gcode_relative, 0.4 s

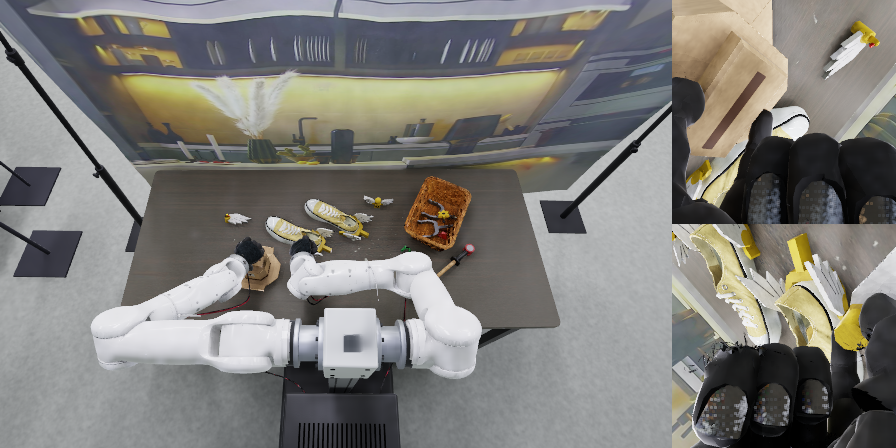R 366 130 104, -2 -3 -100, -99 -15 2, 15, tips 12 -146 198, 7 -165 192, 2 -128 109, 15 -127 98, 24 -125 89. L 363 329 112, 2 9 -100, 98 -21 1, 40, tips -21 133 195, -11 178 190, -18 123 105, -6 123 92, 0 126 80. Camera -151 42 1347, 47 -2 -88, 0 -100 2

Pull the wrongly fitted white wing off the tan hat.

T1 G91 G1 X2.9 Y36.5 Z-26.4 A-4.8 B-4.2 C2.5 S0.0
T1 M100 (thumb) 0.9 -0.8 -0.6
T2 G91 G1 X0.4 Y-0.7 Z-9.7 A0.0 B0.0 C0.0 S0.0
